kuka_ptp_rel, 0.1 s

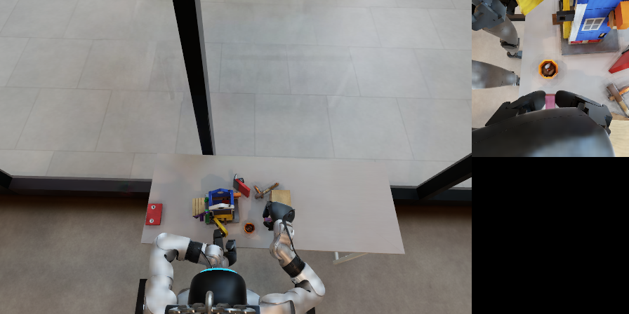R joints -20 -45 28 -27 -39 60 39, 288 -153 109, -7 43 -90, 100 3 -7, 11, tips -19 80 126, -19 96 121, -51 43 53. L joints -64 19 -88 -18 87 -64 -59, 241 22 111, 98 20 -1, -1 1 -100, 23, tips 19 66 126, 15 91 124, 47 33 51. Camera 31 -30 1110, 45 -1 -89, 0 -100 2

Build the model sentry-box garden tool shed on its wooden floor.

R: GRIP(0.0)
L: PTP_REL {A1 -0.25, A2 0.30, A3 0.02, A4 0.13, A5 0.62, A6 0.03, A7 0.97}
L: GRIP(0.0)
